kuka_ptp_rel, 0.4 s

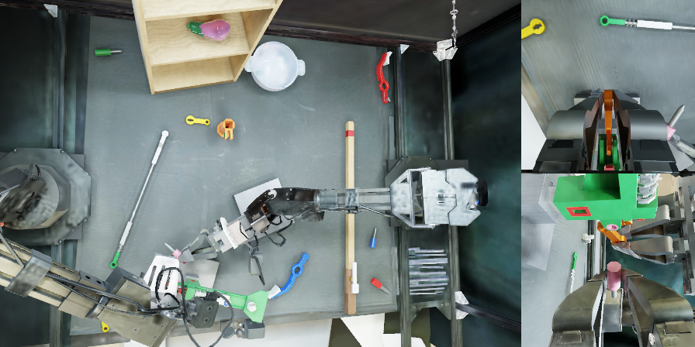R joints 1 37 5 -46 -43 -57, -126 169 105, -52 84 -17, -7 15 99, 12. L joints -36 -2 28 -1 70 -21, -173 239 105, 4 8 -100, 96 -27 2, 7. Camera -4 200 850, 6 -26 -96, -1 -97 26

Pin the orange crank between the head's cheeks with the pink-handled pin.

R: PTP_REL {A1 0.12, A2 0.00, A3 -0.05, A4 0.12, A5 0.09, A6 -0.05}
R: GRIP(0.5)
L: PTP_REL {A1 0.57, A2 0.98, A3 -1.26, A4 -0.20, A5 0.60, A6 0.72}
L: GRIP(0.0)
